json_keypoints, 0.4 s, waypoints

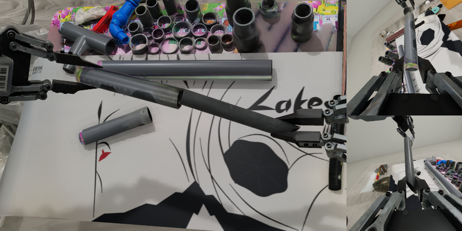R 454 -165 155, 41 89 -21, 89 -44 -13, 19. L 584 40 202, -18 -81 -56, -71 50 -50, 25. Camera 276 -103 705, 40 10 -91, -25 -94 -22
{"right": {"points": [405.4, -271.9, 180.0, 436.7, -156.7, 157.3, 471.4, -173.6, 152.2]}, "left": {"points": [605.6, 136.9, 269.5, 568.5, 51.2, 190.9, 600.2, 28.8, 213.1]}}

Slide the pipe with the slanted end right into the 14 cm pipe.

{"right": {"points": [410.3, -266.6, 166.5, 450.3, -155.0, 145.8, 468.2, -163.6, 143.2]}, "left": {"points": [605.7, 137.0, 269.3, 577.3, 45.0, 197.0, 591.4, 35.0, 206.9]}}
